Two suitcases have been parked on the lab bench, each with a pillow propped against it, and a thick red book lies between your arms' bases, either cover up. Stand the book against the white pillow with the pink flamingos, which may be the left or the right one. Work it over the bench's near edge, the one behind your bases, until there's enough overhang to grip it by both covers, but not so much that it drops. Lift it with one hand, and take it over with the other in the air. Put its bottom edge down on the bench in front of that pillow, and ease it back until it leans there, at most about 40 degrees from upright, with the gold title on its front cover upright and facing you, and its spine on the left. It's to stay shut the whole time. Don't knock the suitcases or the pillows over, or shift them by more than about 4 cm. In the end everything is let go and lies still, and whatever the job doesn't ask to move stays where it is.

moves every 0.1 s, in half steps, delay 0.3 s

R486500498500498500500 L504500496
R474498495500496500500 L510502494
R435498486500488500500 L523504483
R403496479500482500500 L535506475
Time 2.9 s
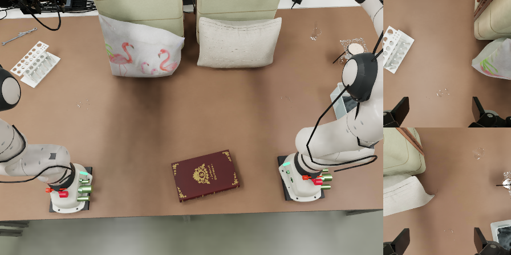C567 R631695474498600509599503486088e622643349 L360702463499600504600501506088e358646342

R365498463500474500500 L555508462
R342500447500470500500 L568508452
R334506432500470500500 L584512441500498500500
R335510422500470500500 L592516433
R341516413500470498500 L598520433500498498500
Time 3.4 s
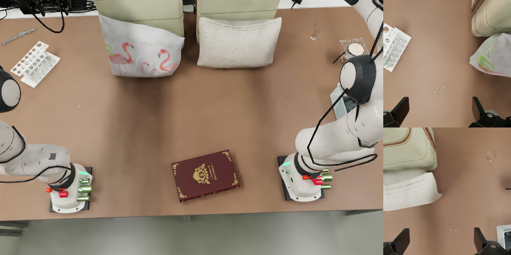C567 R616695473497600509600503496088e620642348 L364704461499600503600501505088e359646340

R347522411502470496500 L598524433498496498500
R353528407504472494500 L598526433
R357534405506472492500 L598526435496496498500
R362538401508472488500 L600528436496496496500
R370542398509472484500 L600528438494496496500
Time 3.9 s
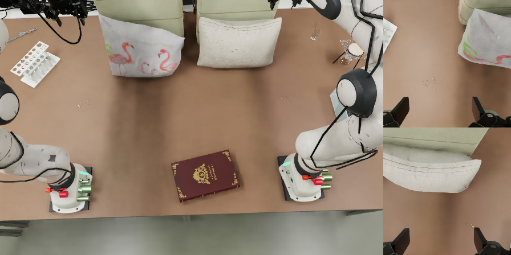C567 R583697461498600507598501519088e616641341 L381707450498600500600502505088e361644333

R380544396513472478500 L600528440494496496500
R388546394515472475500 L600528442492496496500
R394550392519472471500 L600530444492496496500
R400550389521472471500 L600530444492496496500
R406552387523472471500 L600532444490498496500
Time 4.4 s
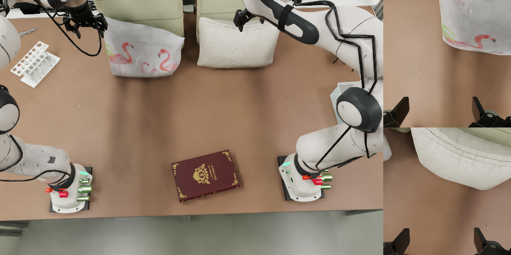C567 R552704442503600509592493539088e612641334 L400713439499600495600502505088e363644329

R410554387525472471500 L602534448490498496500
R416556385527472471500 L602536450490496498500
R420556383527472473500 L604536452488496498500
R422560381527472475500 L606538452488496496500
R424562381527470477500 L606538452488496496500
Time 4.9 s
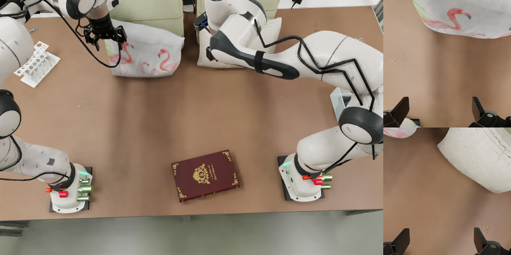C567 R529714419518596520579474555088e609641329 L418719429499599489600501505088e365644329

R428566378527470477500 L606536454490496496500
R432568376529470479500 L607536456490496496500
R440568372529472479500 L608534454490496496500
R447566368529472479500 L608534454488496496500
R455566363527472479500 L608534454488496496500
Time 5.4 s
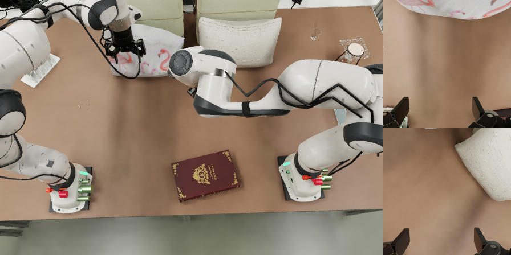C567 R512725393526588540561453563088e605642327 L436726418499598483600502505088e369645333

R457568361527472481500 L611534456488496496500
R463568359527474483500 L610536454488496496500
R463568355527474485500 L610536452488498496500
R469566351528474487500 L608536450488498496500
R473566349530474487500 L608536448486496494500
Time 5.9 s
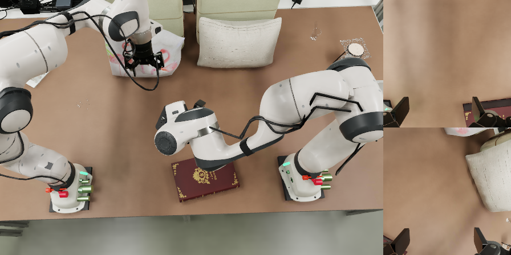C567 R503738364526575561541434563088e596645333 L453734408500597476600502505088e373647338

R481564349532474489500 L608536446486496494500
R487564348532474489500 L606536444486496496500
R497562348534474491500 L604536442488496496500
R503558350534474493500 L604536440488496496500
R513554349534474495500 L602536436488496496500
